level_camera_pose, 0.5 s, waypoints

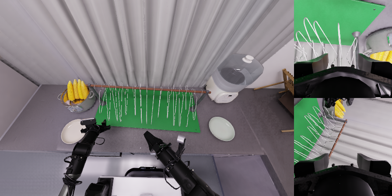R 11 442 87, -62 24 75, -34 -94 2, 60. L -310 641 217, -10 61 79, -99 1 -13, 60. Camera 865, 0 85 53, 100 0 0
R503610272438524575466406502060 L422660304490561579401501487060

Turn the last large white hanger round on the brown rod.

L423661305490561578401500487060
